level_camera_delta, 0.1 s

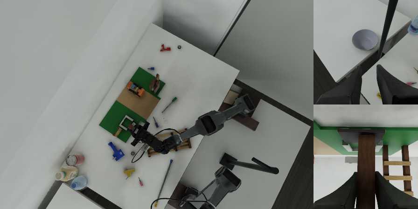R -133 1365 104, -73 49 47, -55 -1 -84, 22. L -16 1181 -359, -73 64 -23, -30 1 95, 21. Camera 1440, 0 99 17, 100 0 0

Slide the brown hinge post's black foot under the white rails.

R500500500500500500479 L500500500500500500501
